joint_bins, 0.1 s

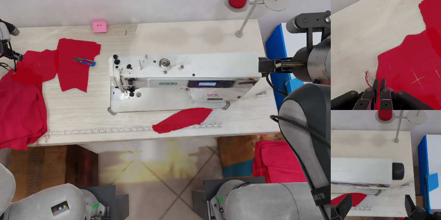R joints -1 -65 -9 -164 -7 127 -6, 344 -332 376, 46 0 -89, 1 -100 1, 89. L joints 21 33 4 -113 -22 155 68, 600 550 45, 22 -4 -97, -42 -90 -6, 8. Camera 65 -8 908, 31 -4 -95, -6 -100 2

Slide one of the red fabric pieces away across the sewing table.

128 128 128 128 128 128 128 255 131 133 125 135 126 128 131 1
